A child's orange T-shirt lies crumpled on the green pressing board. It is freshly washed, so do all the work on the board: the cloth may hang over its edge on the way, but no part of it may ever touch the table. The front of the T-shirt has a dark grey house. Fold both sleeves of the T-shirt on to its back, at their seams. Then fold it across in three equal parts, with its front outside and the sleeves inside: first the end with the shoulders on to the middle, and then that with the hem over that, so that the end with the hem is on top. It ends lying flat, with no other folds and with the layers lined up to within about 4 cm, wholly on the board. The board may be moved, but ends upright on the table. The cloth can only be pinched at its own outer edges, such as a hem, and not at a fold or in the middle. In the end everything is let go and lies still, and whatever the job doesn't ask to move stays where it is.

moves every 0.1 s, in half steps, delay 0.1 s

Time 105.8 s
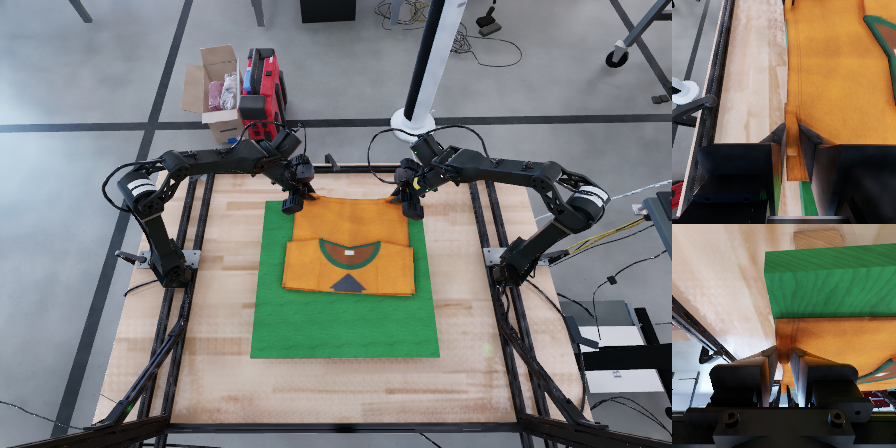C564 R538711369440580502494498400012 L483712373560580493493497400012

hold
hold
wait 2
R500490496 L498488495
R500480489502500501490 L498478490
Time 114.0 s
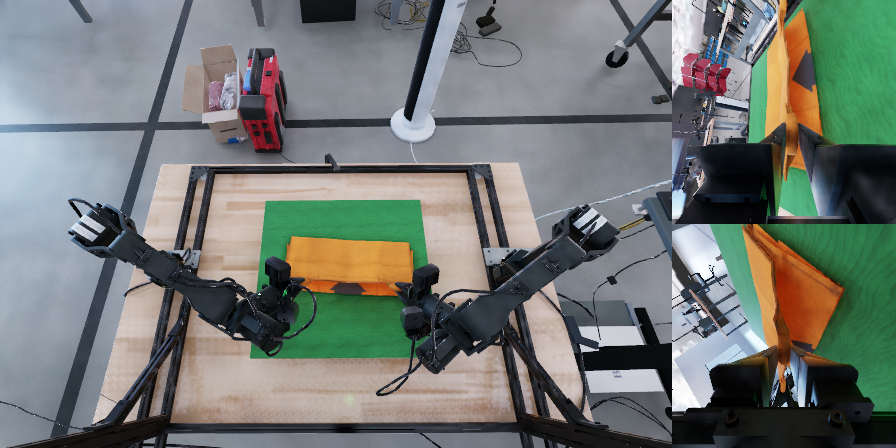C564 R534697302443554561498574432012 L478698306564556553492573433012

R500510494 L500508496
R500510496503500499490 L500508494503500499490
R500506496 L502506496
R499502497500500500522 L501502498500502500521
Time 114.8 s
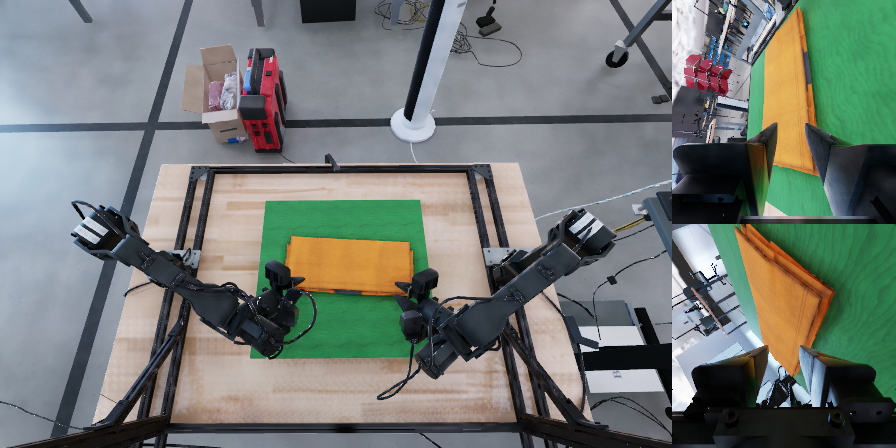C564 R534698301443554562498575434032 L478700305564554554492575434031

hold
hold
hold
hold
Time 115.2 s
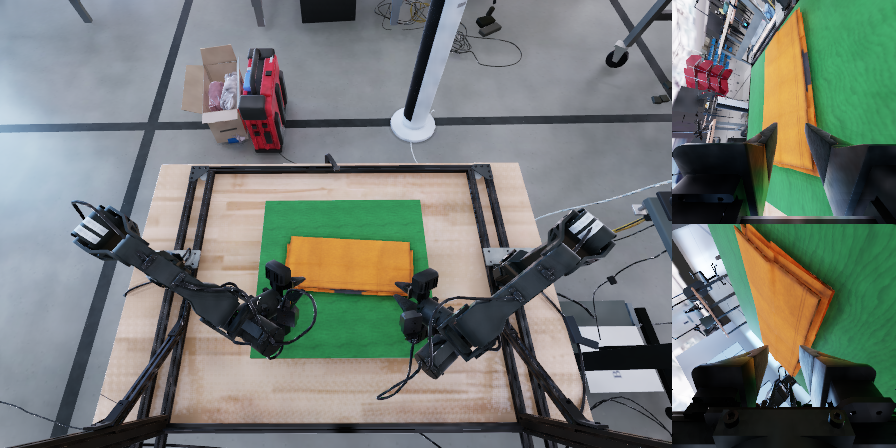C564 R534699301443554562498575434032 L478699305564554554492575434031

hold
hold
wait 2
R508494492 L492492492
R513488484 L483488489
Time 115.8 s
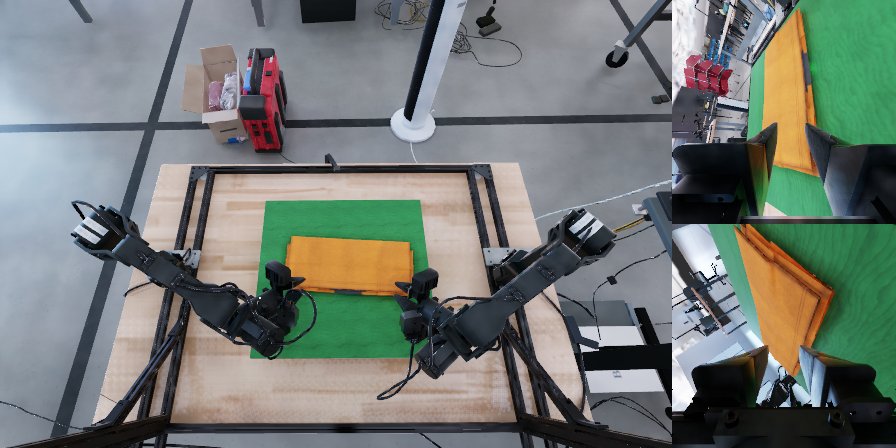C564 R534698301443554562498575433032 L478699304564554554492575434031

R517484479 L480484485
R518484482 L481484483
R512490488 L485488489
R508486490490498502500 L490482492488500497500
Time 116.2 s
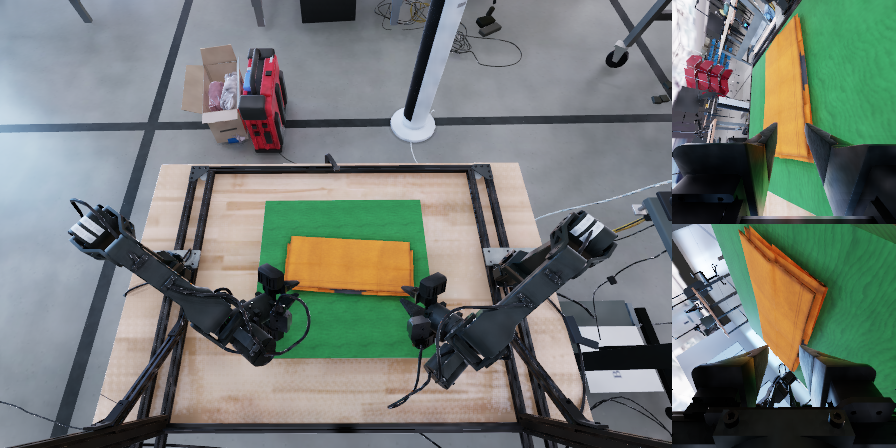C564 R538695297443554562498575434032 L474696301565554554492575434031

R506478490479498504500 L490478492477500497500
R509476489474496504500 L491476490474500496500
R506476490470496505508 L490478492469500496508
R506476490463494506508 L492474492465500496508
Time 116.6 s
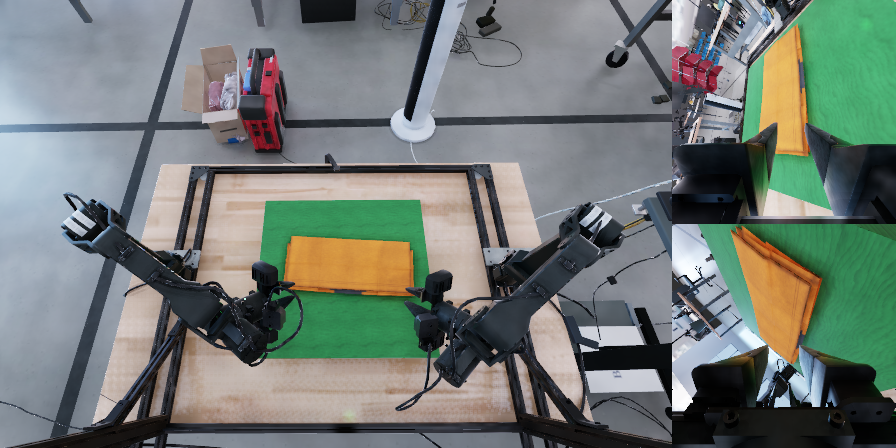C564 R539691295440561552497563422035 L472692299566561544494563422033

R506476492460494507509 L494476493460500497509
R506478492460496507505 L494478493458500496506
R503480493461496505507 L496480494458500498508
R503482493460494507505 L495482496460500498505
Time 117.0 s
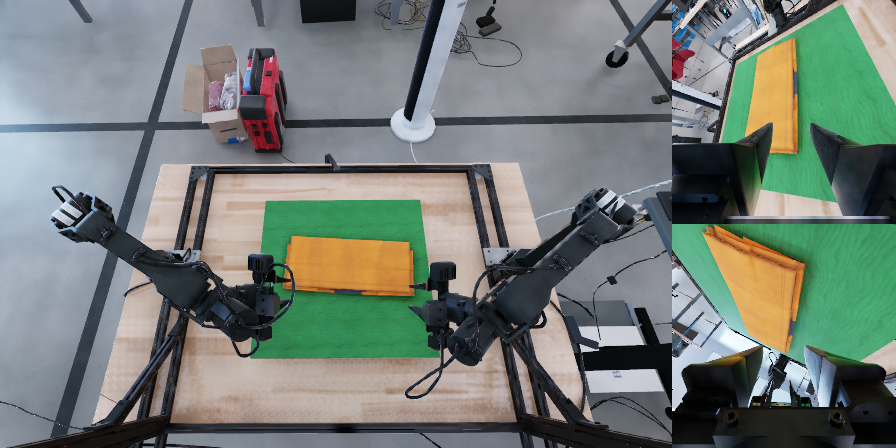C564 R540687294436570532497539408045 L471687298567570526496538408044

R503482493460494507507 L497480497460498497507
R502480494460494507505 L495482496460500497505
R503480493458494507507 L496480494460500497507
R503480493460494507505 L494480493458500496505
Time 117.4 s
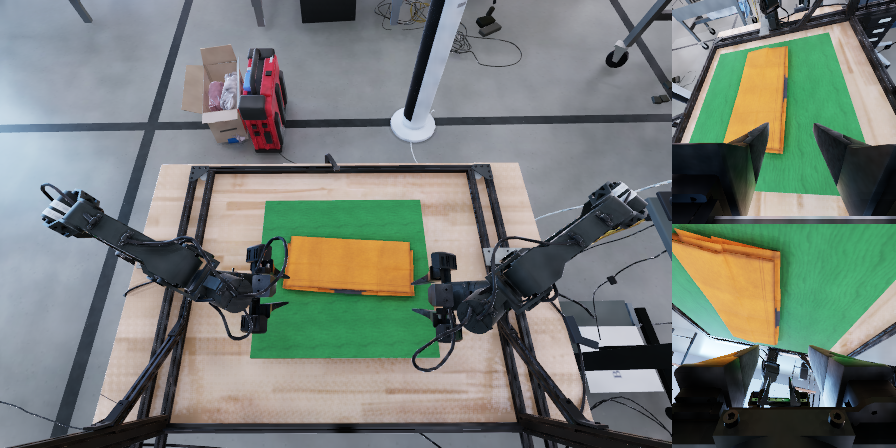C564 R541683293432573509499511401053 L471684297568573506497511401052

R502488494477496503500 L495488496476498496500
R501494498493498501500 L498496499492500499500
hold
hold
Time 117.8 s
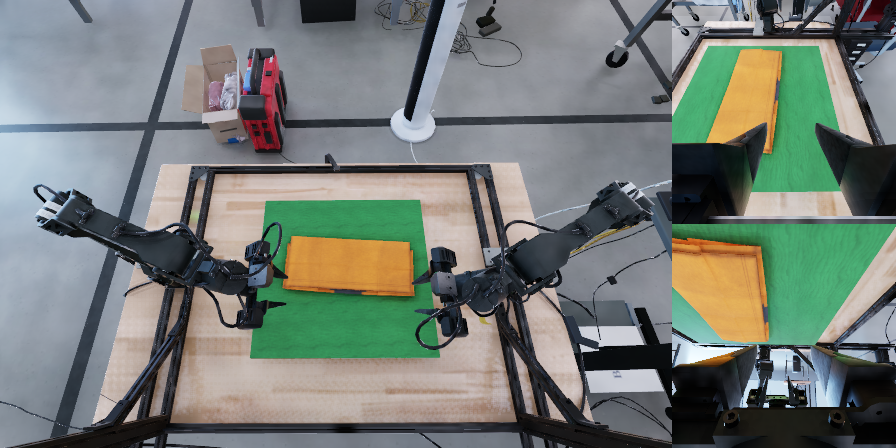C564 R541682292431572500500501400056 L470682296569572499498500400054

hold
hold
hold
hold
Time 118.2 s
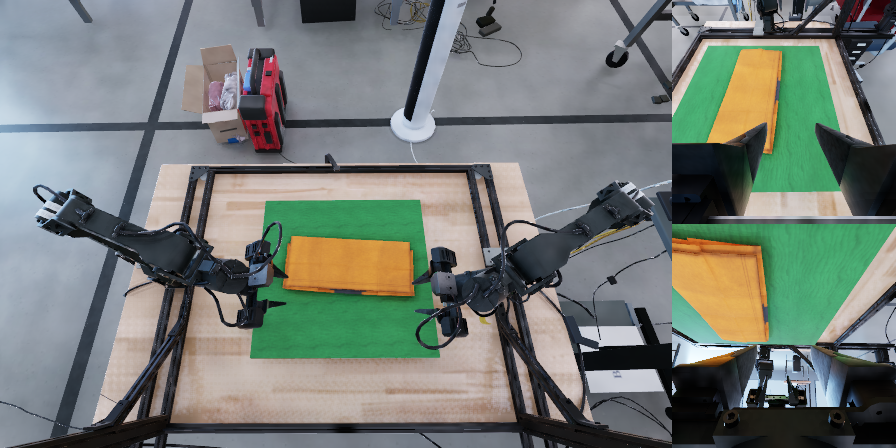C564 R541682292431572500500501400056 L470682296569572499498500400054

hold
hold
hold
hold
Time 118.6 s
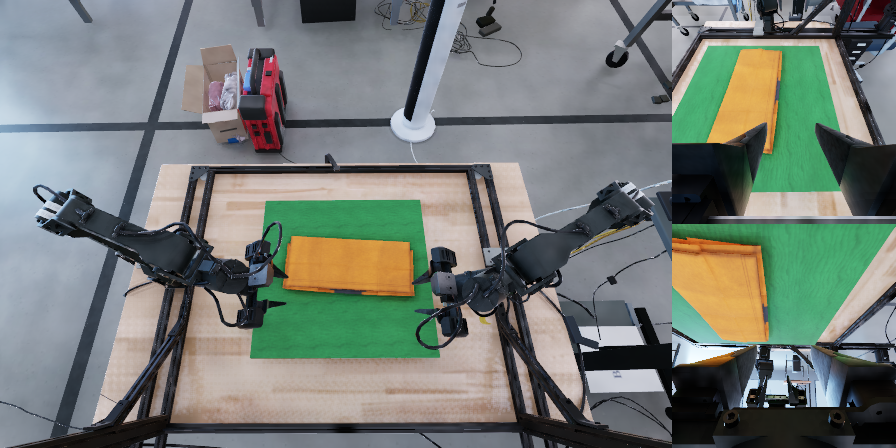C564 R541682292431572500500501400056 L470682296569572499498500400054

hold
hold
hold
hold
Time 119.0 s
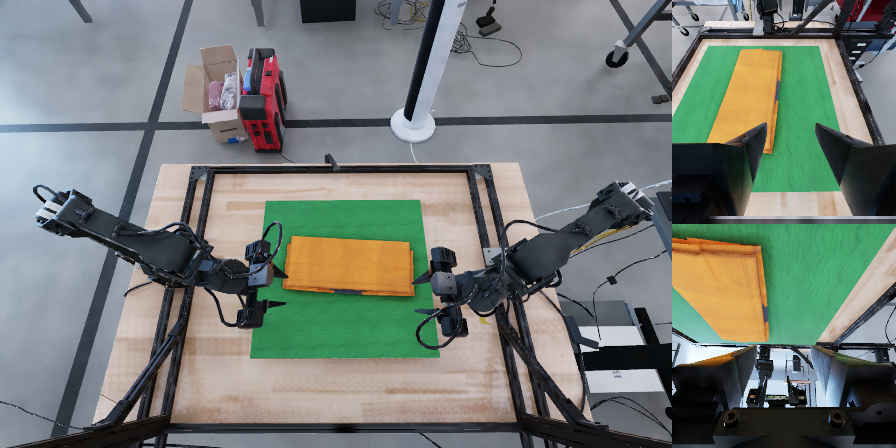C564 R541682292431572500500501400056 L470682296569572499498500400054

done
